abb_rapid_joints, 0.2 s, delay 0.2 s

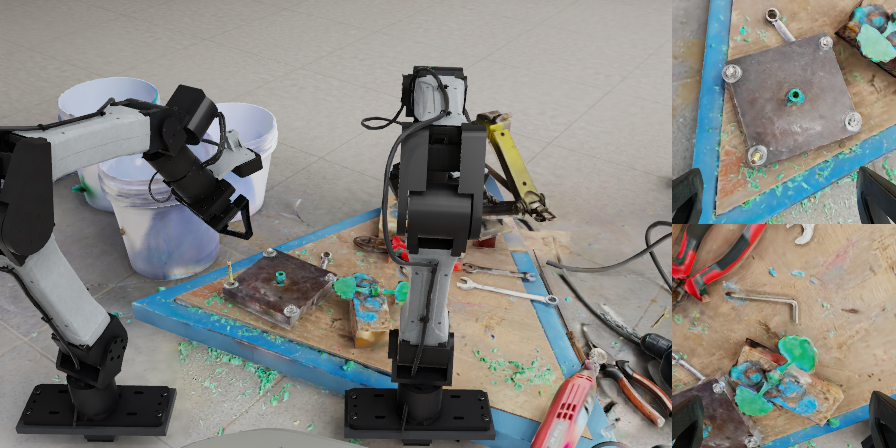R joints -4 76 71 -76 -1 53, 244 -247 175, 15 0 -99, -83 -54 -13, 88. L joints -26 72 59 -50 15 20, 250 59 166, 29 -42 -86, -77 -63 5, 84. Camera -747 -125 835, 83 1 -56, 2 -100 0
T_ROB_R: MoveAbsJ [-4.4,76.5,71.1,-75.8,-0.5,52.8], vmax, fine, tool0;
T_ROB_R: g_MoveTo 88.1;
T_ROB_L: MoveAbsJ [-25.9,71.7,59.0,-49.5,14.8,20.2], vmax, fine, tool0;
T_ROB_L: g_MoveTo 84.3;

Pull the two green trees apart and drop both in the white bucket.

T_ROB_R: MoveAbsJ [-4.3,78.8,64.2,-71.0,-4.2,71.8], vmax, fine, tool0;
T_ROB_R: g_MoveTo 84.8;
T_ROB_L: MoveAbsJ [-33.8,80.1,55.7,-35.9,19.4,26.6], vmax, fine, tool0;
T_ROB_L: g_MoveTo 83.9;
